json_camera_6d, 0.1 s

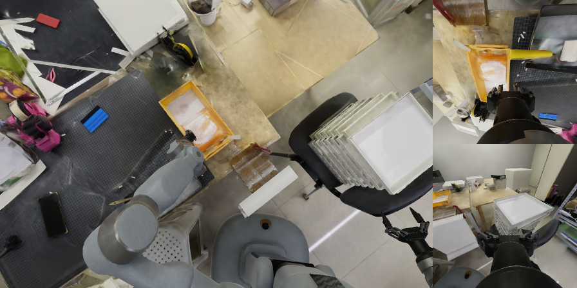R 645 236 1048, -13 -70 70, 99 -15 3, 102. L -129 -36 1138, -12 -30 95, -78 62 9, 38. Camera 1200, 0 -15 -99
{"right": {"position": [0.645, 0.236, 1.048], "rotation": [-0.084, -0.699, -0.710, 0.989, -0.148, 0.030], "gripper": 0.102}, "left": {"position": [-0.129, -0.036, 1.138], "rotation": [0.613, 0.727, 0.308, -0.780, 0.619, 0.093], "gripper": 0.038}}

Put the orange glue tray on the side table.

{"right": {"position": [0.645, 0.236, 1.048], "rotation": [-0.084, -0.699, -0.710, 0.989, -0.148, 0.030], "gripper": 0.102}, "left": {"position": [-0.133, -0.042, 1.153], "rotation": [0.614, 0.725, 0.312, -0.779, 0.619, 0.096], "gripper": 0.040}}
